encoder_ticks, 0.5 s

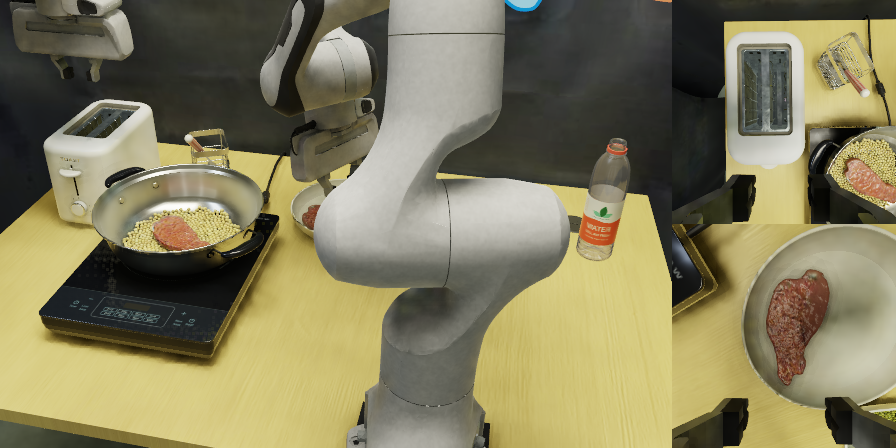R joints 14 20 11 -126 -13 131 17, 458 -174 113, -17 -20 -96, 89 -46 -6, 50. L joints -5 -16 -8 -144 -3 127 35, 424 278 293, 0 0 -100, -2 -100 0, 35. Camera -612 -403 745, 82 18 -55, 22 -98 0
2213,2276,2173,613,1894,3538,2242,50,1990,1861,1962,415,2017,3496,2449,35

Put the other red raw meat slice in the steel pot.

2215,2328,2167,623,1874,3574,2249,52,1990,1861,1962,415,2017,3496,2449,36
